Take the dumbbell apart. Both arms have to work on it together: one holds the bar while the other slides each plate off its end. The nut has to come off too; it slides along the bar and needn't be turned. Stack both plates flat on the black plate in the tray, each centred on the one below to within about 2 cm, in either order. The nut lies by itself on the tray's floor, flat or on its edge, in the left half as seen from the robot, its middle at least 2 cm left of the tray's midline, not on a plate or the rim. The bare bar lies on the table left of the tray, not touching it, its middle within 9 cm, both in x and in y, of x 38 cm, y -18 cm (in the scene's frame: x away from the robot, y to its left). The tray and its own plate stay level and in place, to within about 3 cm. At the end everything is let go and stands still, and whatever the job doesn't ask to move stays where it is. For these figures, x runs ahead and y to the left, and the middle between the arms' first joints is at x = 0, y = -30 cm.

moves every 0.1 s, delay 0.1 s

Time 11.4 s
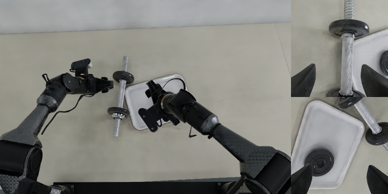C569 R505699322476591533441460570072 L464719340543584533590458490060

R431536493502457479500 L520511511495503496500
R439534488503460481500 L513504504497502497500
R446532486503464483500 L508500501
R464524488502474488500 L506499499
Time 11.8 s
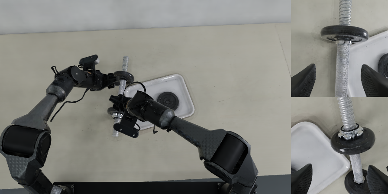C569 R480711319482595525409474532072 L468723344546584528589455491060

R477517491501482491500 L506498499
R490509495500491494500 L505498499
R498504499500496496500 L505498499
R502502500500499497500 L505498499
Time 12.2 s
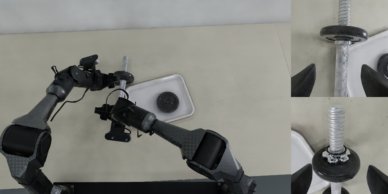C569 R471716315484596523403480513072 L469723344546584528589454491060

R503502500 L505498499
R503502500 L505499499
R503502500 L505499499
R503502500 L505498499
R503502500 L505498499
R502502500 L505498499
L505498499
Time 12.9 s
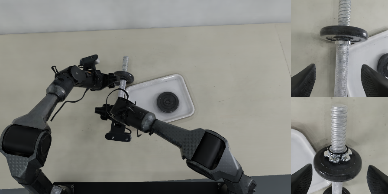C569 R472717315485596523402482512072 L469723344546584528589454491060

L505498499
L505498499
L504499498
L503500499
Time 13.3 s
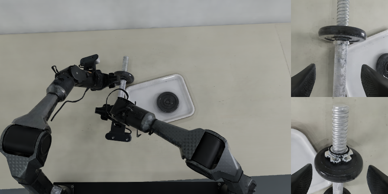C569 R472717315486596523402482512072 L469723344547584527588454490060

hold
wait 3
R499504499 L503503499
R498509499 L505507499500501500500
R496521498 L510518498500503500500
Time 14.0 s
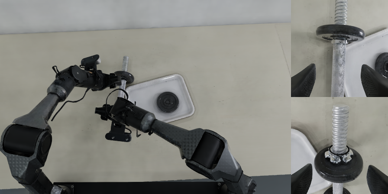C569 R472717315486596523402483512072 L471723344548584527588453490060

R495531498 L514527499501503500500
R494536499 L514532498
R493535500 L513532498
R494528505 L510526499
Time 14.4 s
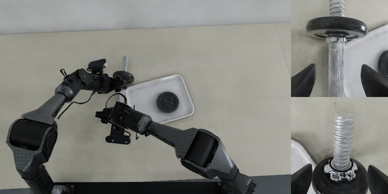C569 R471726314488597522402485512072 L475731343549583525587453487060

R495522510 L508521499
R497515511 L504514500
R497509511 L502510500
R498502510 L500506500
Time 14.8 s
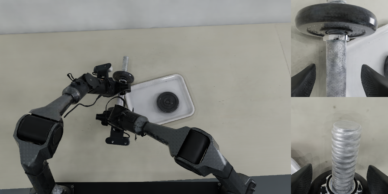C569 R470734315488597522402486512072 L479737343549583525587453486060

R498499507 L498504499
R498498505 L498503499
R498499505 L498503499
R498498505 L498503499
R498498504 L497503499
R498499504 L497503499
R498499504 L497503499
R498499504 L497502499
R498499504 L497502499
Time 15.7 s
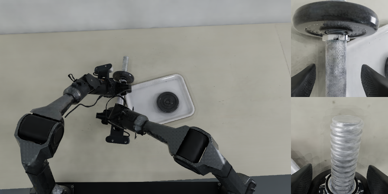C569 R469735316488597522402485512072 L479738343549583525587453486060

R498499504 L498502500
R499499504 L498501500
R500499503 L498501500
hold
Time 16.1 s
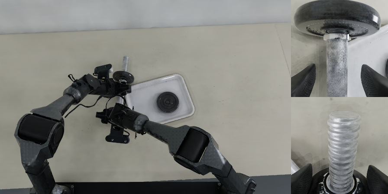C569 R469735317487597523402484512072 L479738343549583525587453487060

hold
hold
hold
hold
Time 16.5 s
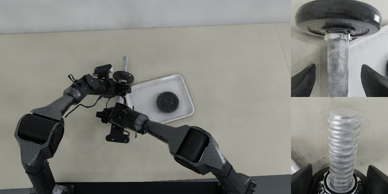C569 R469735318487596523402484512072 L479739343549583526587453487060

hold
hold
R500500499500500500460 L500499500500501500460
R500500499500500500460 L500500500500501500460
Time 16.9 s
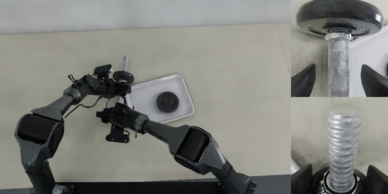C569 R469735318487596523402484512065 L478739343549583526587453487052

R500500500500500500460 L500499501500501500460
R500500500500500500460 L500499501500500500474
R500500499500500500460 L500499500500500500476
R500500499500500500460 L500499500500500500476
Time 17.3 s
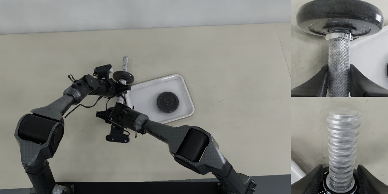C569 R469735318487596523402484512044 L478739343549584526587453487024

L500499500500501500476
R499500494
R499500489
R498500476
R497500464
R495500453
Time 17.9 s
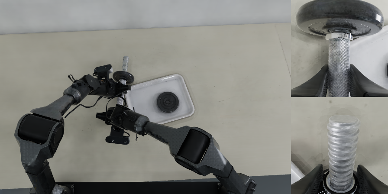C569 R469734315486596523402483512044 L478739343549584526587453487024

R495501448
R496500447
R496500447
R498499454
